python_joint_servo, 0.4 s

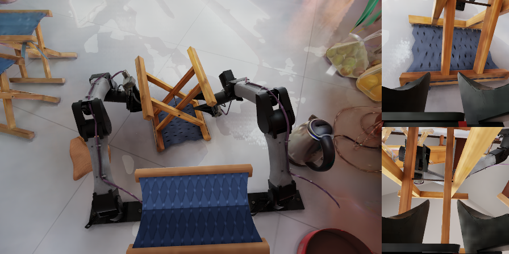R joints 15 131 97 -38 -74 105, 404 -22 156, -17 95 -26, -98 -19 -7, 52. L joints 6 149 130 -90 75 99, 468 204 94, 2 -97 -24, -98 -7 18, 52. Camera -141 16 850, 52 -2 -85, -6 -100 -2
right.servo_j([0.267, 2.280, 1.689, -0.658, -1.293, 1.828])
right.gripper.move(0.052)
left.servo_j([0.108, 2.601, 2.274, -1.577, 1.312, 1.724])
left.gripper.move(0.052)

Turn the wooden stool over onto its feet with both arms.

right.servo_j([0.272, 2.290, 1.704, -0.665, -1.315, 1.821])
left.servo_j([0.102, 2.630, 2.319, -1.624, 1.330, 1.740])
